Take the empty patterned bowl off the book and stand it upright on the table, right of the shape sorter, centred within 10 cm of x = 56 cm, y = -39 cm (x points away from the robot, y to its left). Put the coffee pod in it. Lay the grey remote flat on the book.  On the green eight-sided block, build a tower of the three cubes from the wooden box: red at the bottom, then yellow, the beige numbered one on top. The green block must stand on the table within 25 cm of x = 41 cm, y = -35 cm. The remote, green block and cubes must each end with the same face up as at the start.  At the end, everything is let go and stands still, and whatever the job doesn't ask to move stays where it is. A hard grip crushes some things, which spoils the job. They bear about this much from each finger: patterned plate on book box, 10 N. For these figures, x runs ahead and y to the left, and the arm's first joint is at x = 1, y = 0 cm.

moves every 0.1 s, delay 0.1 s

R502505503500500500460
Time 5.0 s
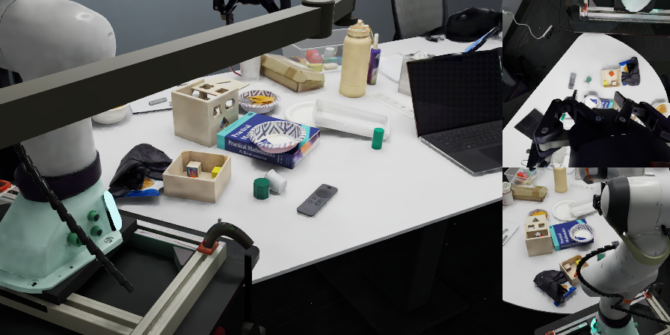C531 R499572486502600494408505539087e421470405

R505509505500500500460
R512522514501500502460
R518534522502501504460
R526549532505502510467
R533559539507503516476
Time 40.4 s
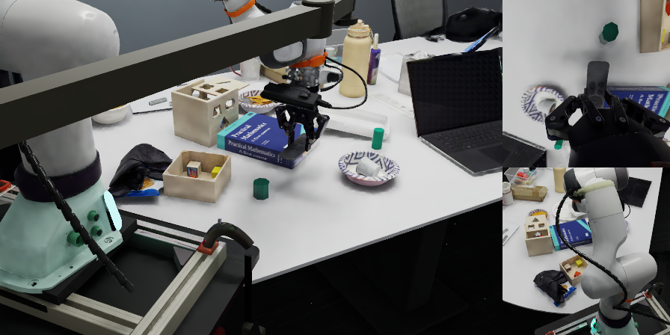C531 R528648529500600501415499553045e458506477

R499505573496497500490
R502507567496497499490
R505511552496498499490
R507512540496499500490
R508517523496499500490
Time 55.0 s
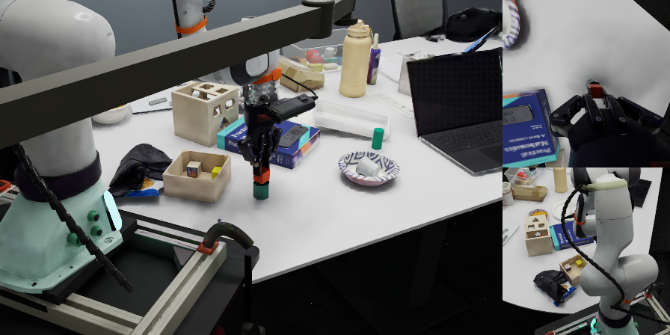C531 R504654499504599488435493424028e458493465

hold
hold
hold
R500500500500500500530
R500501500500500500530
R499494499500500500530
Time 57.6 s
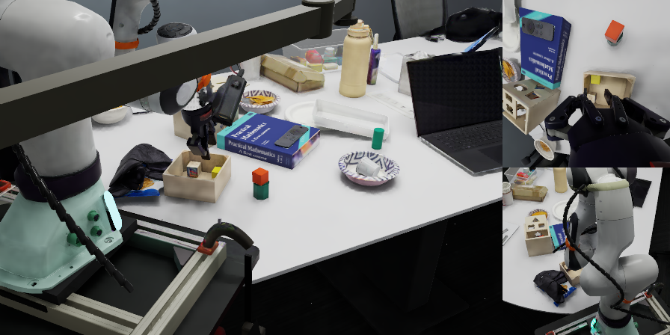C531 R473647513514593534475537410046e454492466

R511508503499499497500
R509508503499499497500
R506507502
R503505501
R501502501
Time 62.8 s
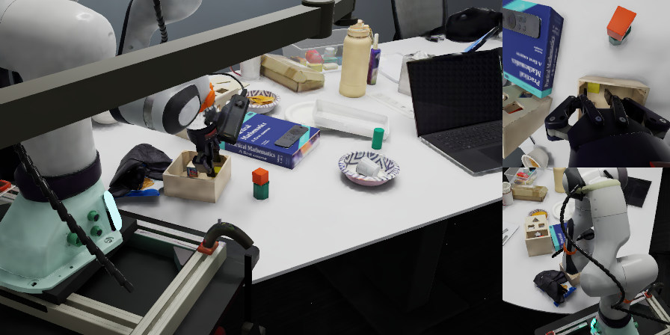C531 R475661515516594531476534409046e458504475

R504517502495500500500
R503516502492500501500
R501514501491499502500
R500511501491499502500
R500508500493498501500
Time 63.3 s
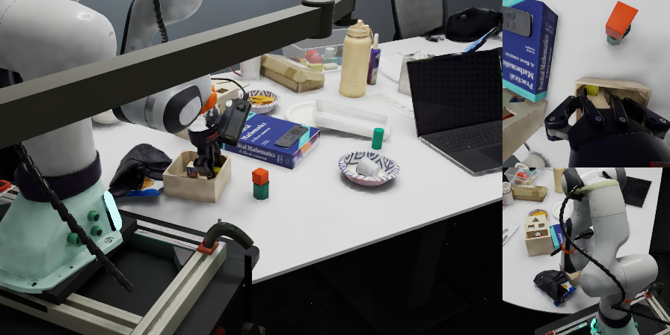C531 R476663515515596525475528408046e457504476

R501508498494499501500
R501509498496499500500
R502509498496499500500
R502509498497499500500
R501509498497499500500
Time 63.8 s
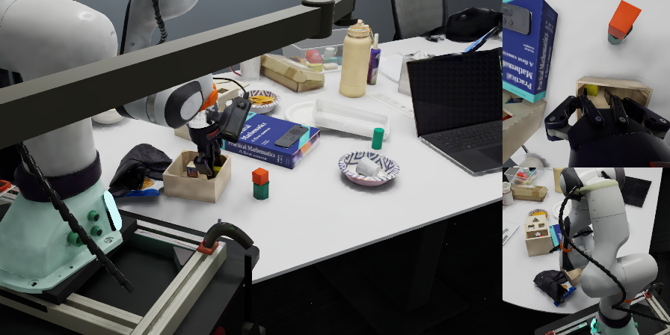C531 R476663515514596523475526407046e456503476

R501509498
R501509498
R500500500500500500500
hold
hold
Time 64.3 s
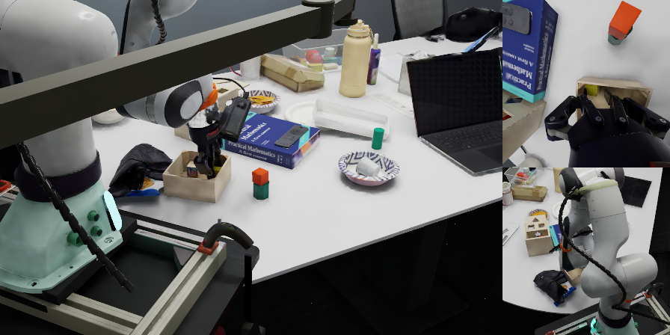C531 R476663515514596523475526406046e456502476

hold
R499500498499500502500
R499500496499499503500
R498500493498499505500
R497500491498498507500
R496500490497498507500
R496500489497498507500
R494500488497498505500
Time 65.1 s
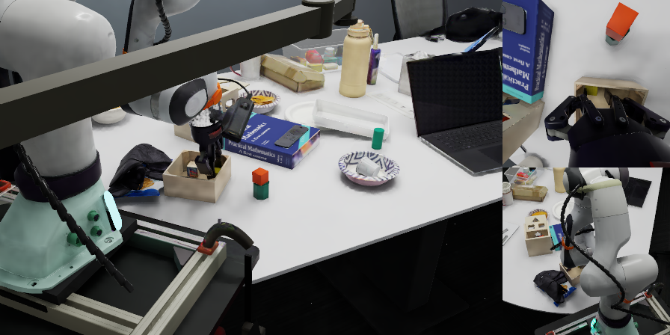C531 R476663513510598520474522406046e458501473

R493502489496499504500
R493502489497499503500
R492502489497499503500
R493502490498499503500
R493502491498499502500
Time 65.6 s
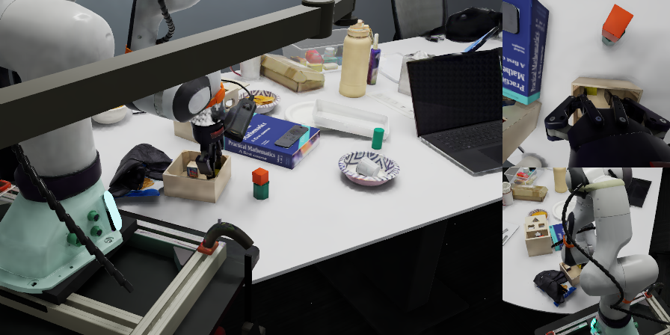C531 R475663511508598517474519405046e459500472

R494502492498499502500
R494502492
R500500500500500500500
R500500500
hold
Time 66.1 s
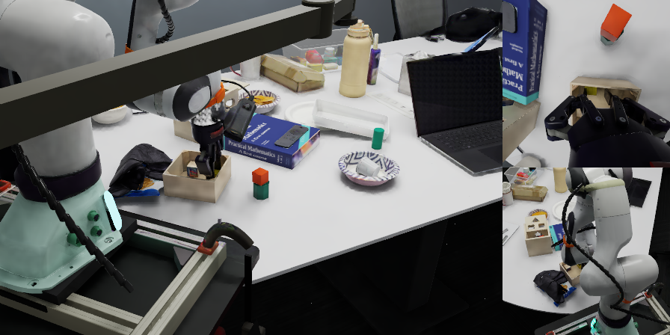C531 R475663511507598517474518405046e458499471

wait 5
R503498504
R505495507
R506494510500500498500
R507492513499500496500
R506493515499500496500
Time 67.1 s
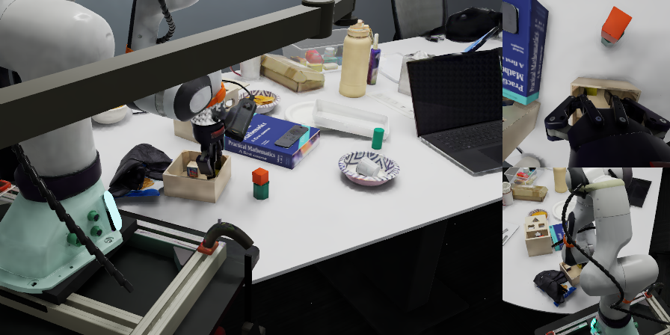C531 R476662511508598516476518405046e457499472

R504494515499501496500
R502495512500502497500
R503495509500503498500
R503496507
R504496506
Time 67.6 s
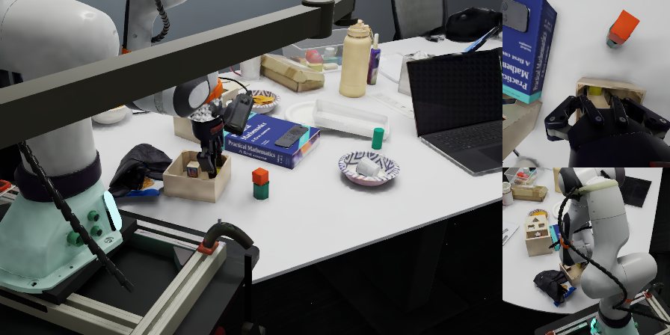C531 R476662514512598515478518404046e453499474

R504496506
R503496506
R501497504
R500498503
hold
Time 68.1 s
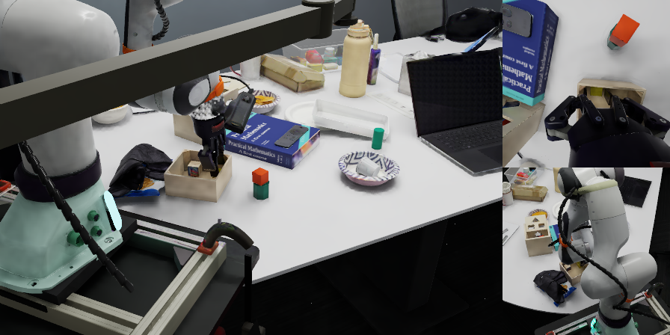C531 R478661515512598515475518405046e452499475

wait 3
R499503501
R500505502
R500509501500499501500
R499512501
R499516500
R499519500499498501500
R498520499
R497519498
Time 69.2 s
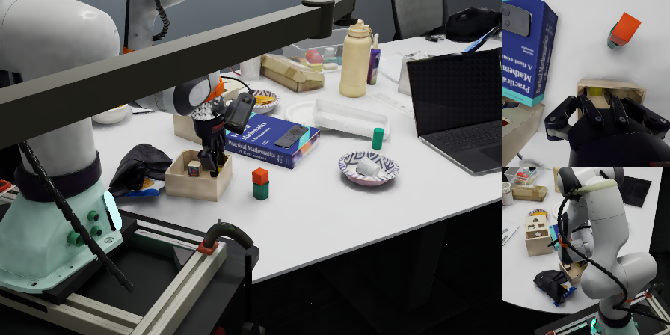C531 R477662515512598514475517405046e452500475

R498516499
R498513500
R499510501
R499509502
R499509502
